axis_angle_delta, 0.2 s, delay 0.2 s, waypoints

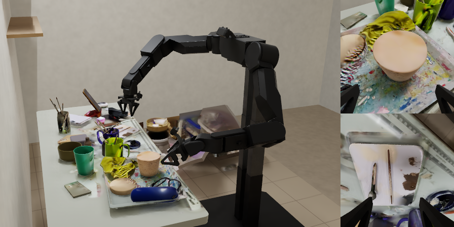R 529 -259 110, 12 8 -99, -56 83 0, 59. L 499 298 100, 71 -49 -50, -58 -82 -2, 100. Camera 990 1686 833, -32 -88 -34, -94 34 0

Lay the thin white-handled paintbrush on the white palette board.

right position: -0.2 0.0 0.3; rotation: -0.47 0.77 0.44 0.3; gripper: 6.0
left position: 0.0 0.0 0.0; rotation: -0.72 0.70 -0.04 0.7; gripper: 10.0
